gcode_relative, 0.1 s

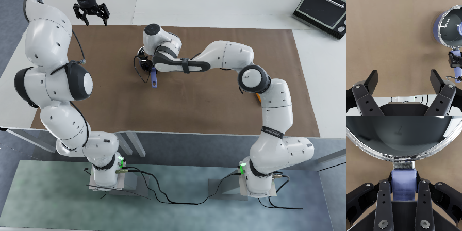R 496 184 73, 9 10 -99, 12 -99 -9, 38. L 562 437 343, -3 -3 -100, 0 -100 3, 88. Camera -245 23 1077, 42 3 -91, 5 -100 -1

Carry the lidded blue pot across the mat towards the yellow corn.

T1 G91 G1 X0.9 Y-15.0 Z0.0 A0.1 B0.1 C-1.1 S0.0
